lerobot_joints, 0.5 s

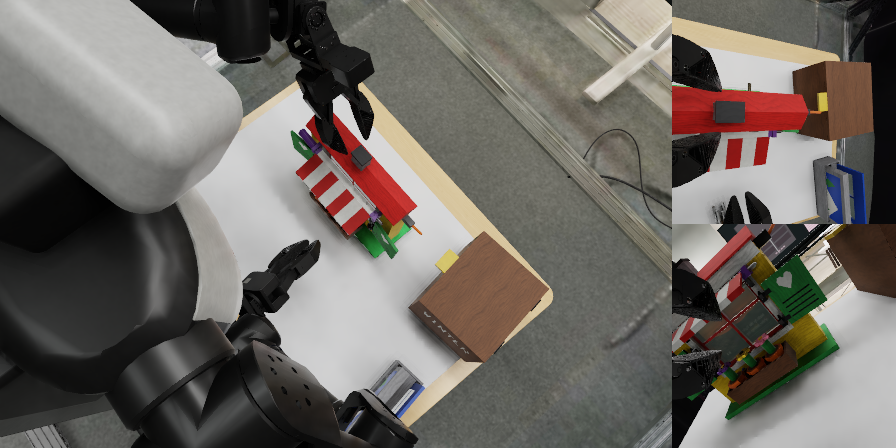R joints -20 -34 108 -111 156 -36 86, 207 -40 159, 91 19 -38, -42 56 -72, 29. L joints -32 40 -46 -124 -1 60 -65, 372 32 291, -1 -58 -82, -100 -1 3, 41. Camera 117 -236 1142, 15 19 -97, 78 -62 0
{"right_j1.pos": -20.2, "right_j2.pos": -33.7, "right_j3.pos": 107.7, "right_j4.pos": -111.2, "right_j5.pos": 156.3, "right_j6.pos": -35.5, "right_j7.pos": 85.6, "right_grip.pos": 32, "left_j1.pos": -31.7, "left_j2.pos": 40.0, "left_j3.pos": -46.0, "left_j4.pos": -123.9, "left_j5.pos": -0.7, "left_j6.pos": 60.3, "left_j7.pos": -64.9, "left_grip.pos": 44}

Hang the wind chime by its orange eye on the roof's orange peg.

{"right_j1.pos": -16.8, "right_j2.pos": -37.6, "right_j3.pos": 102.1, "right_j4.pos": -116.3, "right_j5.pos": 148.7, "right_j6.pos": -22.7, "right_j7.pos": 77.6, "right_grip.pos": 33, "left_j1.pos": -31.7, "left_j2.pos": 40.1, "left_j3.pos": -46.0, "left_j4.pos": -123.9, "left_j5.pos": -0.7, "left_j6.pos": 60.3, "left_j7.pos": -64.9, "left_grip.pos": 45}
